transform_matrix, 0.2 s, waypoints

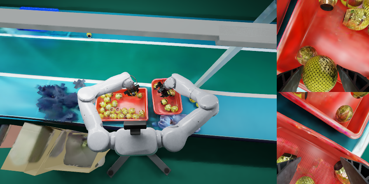R 393 -199 136, -3 37 -93, 86 49 16, 66. L 399 15 120, -12 -22 -97, -41 90 -15, 54. Camera -14 -18 1310, 34 0 -94, -3 -100 -1
right matrix: -0.513 0.858 -0.030 0.393 0.793 0.488 0.366 -0.199 0.328 0.164 -0.930 0.136; gripper: 0.066
left matrix: -0.903 -0.414 -0.117 0.399 -0.383 0.898 -0.217 0.015 0.195 -0.152 -0.969 0.120; gripper: 0.054

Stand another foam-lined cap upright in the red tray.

right matrix: -0.747 0.655 -0.117 0.412 0.644 0.756 0.120 -0.231 0.167 0.015 -0.986 0.120; gripper: 0.067
left matrix: -0.853 -0.494 -0.168 0.411 -0.484 0.870 -0.095 0.029 0.192 0.001 -0.981 0.113; gripper: 0.025
